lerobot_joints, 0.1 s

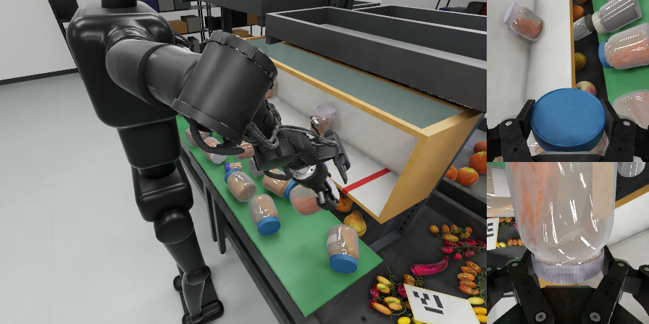R joints 64 -74 -16 107 -49 -11 -18, 386 -384 296, 67 3 -74, 31 89 32, 72. L joints -37 68 -16 -98 -12 -18 5, 367 244 310, 56 -61 -55, -72 -4 -69, 71. Camera -9 -719 769, 31 71 -63, 91 -41 -1
{"right_j1.pos": 64.1, "right_j2.pos": -73.5, "right_j3.pos": -15.8, "right_j4.pos": 106.5, "right_j5.pos": -49.0, "right_j6.pos": -10.9, "right_j7.pos": -17.5, "right_grip.pos": 83, "left_j1.pos": -36.7, "left_j2.pos": 67.7, "left_j3.pos": -15.7, "left_j4.pos": -97.6, "left_j5.pos": -12.3, "left_j6.pos": -18.0, "left_j7.pos": 4.8, "left_grip.pos": 81}

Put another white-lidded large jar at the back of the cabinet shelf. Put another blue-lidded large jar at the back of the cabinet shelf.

{"right_j1.pos": 63.8, "right_j2.pos": -68.9, "right_j3.pos": -16.3, "right_j4.pos": 108.4, "right_j5.pos": -60.2, "right_j6.pos": -22.1, "right_j7.pos": -20.5, "right_grip.pos": 37, "left_j1.pos": -35.8, "left_j2.pos": 60.2, "left_j3.pos": -20.7, "left_j4.pos": -98.0, "left_j5.pos": -25.0, "left_j6.pos": -12.1, "left_j7.pos": 3.0, "left_grip.pos": 34}
